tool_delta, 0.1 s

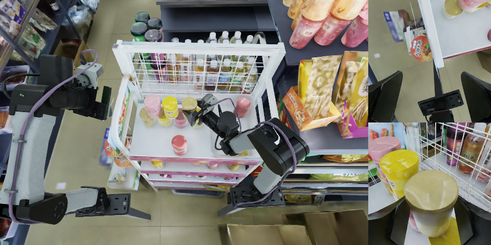R 15 737 458, -71 -6 70, 70 1 72, 62. L -298 582 356, 16 82 55, 95 1 -30, 86. Camera 896, -1 89 46, 100 1 0

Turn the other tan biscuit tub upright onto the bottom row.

R504501502500502500489 L500500500500500500501
